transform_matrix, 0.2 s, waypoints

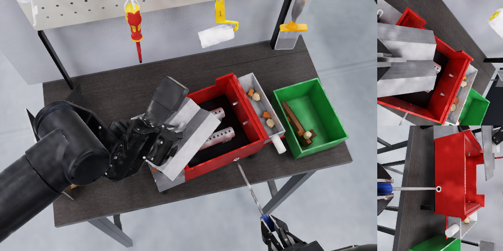R 224 -162 76, 90 13 -42, 15 -99 0, 17. L 437 1 203, 35 -45 -82, -79 -62 1, 6. Camera 142 44 953, 38 -10 -92, -25 -97 0
right matrix: 0.416 0.147 0.897 0.224 0.063 -0.989 0.133 -0.162 0.907 0.002 -0.421 0.076; gripper: 0.017
left matrix: 0.510 -0.787 0.346 0.437 -0.644 -0.616 -0.453 0.001 0.570 0.008 -0.822 0.203; gripper: 0.006

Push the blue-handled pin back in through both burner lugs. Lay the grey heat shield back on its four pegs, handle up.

right matrix: 0.418 0.147 0.897 0.224 0.065 -0.989 0.132 -0.162 0.906 0.003 -0.423 0.077; gripper: 0.000
left matrix: 0.292 -0.933 0.212 0.456 -0.767 -0.361 -0.530 -0.045 0.571 -0.008 -0.821 0.203; gripper: 0.000
